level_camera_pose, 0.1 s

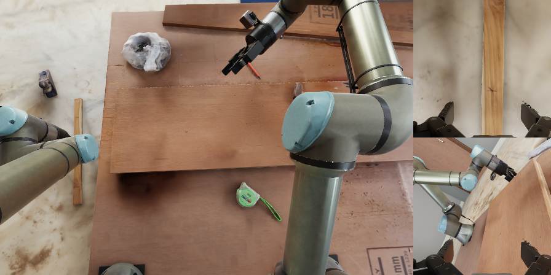R 76 573 359, -69 20 -69, -20 87 46, 88. L -481 806 173, 0 100 1, -99 0 -14, 88. Camera 824, 2 97 26, 100 -2 0
R519643340431520431480587546088 L380701293500600501401500486088

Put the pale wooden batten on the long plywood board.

R519644340431520431480587546088 L380701293500600501401500486084
